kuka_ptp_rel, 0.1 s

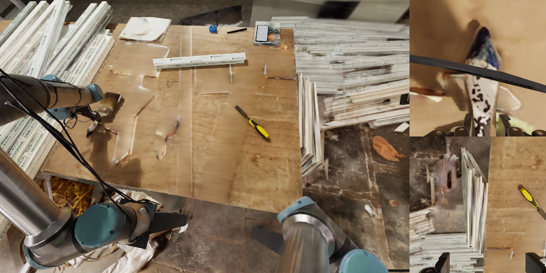R joints 46 -127 111 -95 -71 -41, 371 -403 517, 47 0 -88, 0 100 0, 87. L joints 120 -51 100 -139 -90 38, 470 780 37, 0 0 -100, 14 99 0, 34. Camera 73 8 859, 41 14 -90, 16 -98 -8

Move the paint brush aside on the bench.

L: PTP_REL {A1 -0.01, A2 0.19, A3 0.08, A4 -0.23, A5 0.01, A6 -0.02}
L: GRIP(0.4)
